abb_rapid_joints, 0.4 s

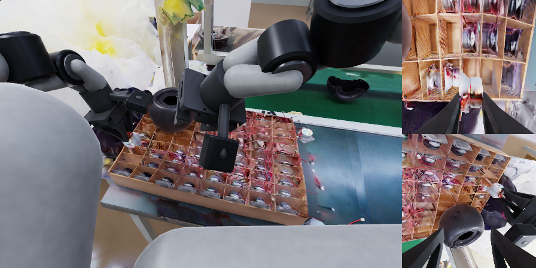R joints -101 54 -84 -138 -20 -8 -42, 327 79 216, 30 46 -84, -13 89 44, 49. L joints -40 96 -36 -135 13 12 -73, 398 243 112, -5 -24 -97, -97 23 0, 22. Torso joints 480. Base. Camera 62 60 459, 70 0 -72, -1 -100 -1
T_ROB_R: MoveAbsJ [-101.1,54.0,-83.9,-137.7,-19.7,-8.4,-42.3], vmax, fine, tool0;
T_ROB_R: g_MoveTo 49.1;
T_ROB_L: MoveAbsJ [-40.3,95.9,-35.5,-134.9,13.3,11.6,-72.7], vmax, fine, tool0;
T_ROB_L: g_MoveTo 22.0;
Set_torso [480.0];
Set_base [0.0,0.0,0.0];

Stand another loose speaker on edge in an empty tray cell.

T_ROB_R: MoveAbsJ [-104.5,56.8,-90.9,-137.7,0.3,3.5,-33.6], vmax, fine, tool0;
T_ROB_R: g_MoveTo 50.3;
T_ROB_L: g_MoveTo 9.5;
